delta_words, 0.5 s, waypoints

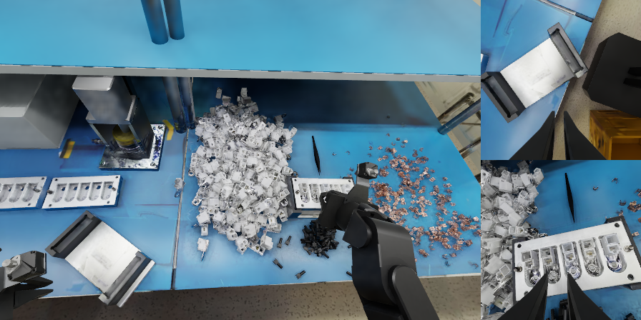R 237 464 181, -2 75 67, 97 17 -15, 20. L -273 420 1, 31 94 14, 41 0 -91, 9. Camera 553, 7 86 51, 100 -8 0

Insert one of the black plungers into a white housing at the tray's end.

R right 52 near 26 tipnear 20 cw 18 tipleft 16 close 1 L right 0 tipaway 0 close 1
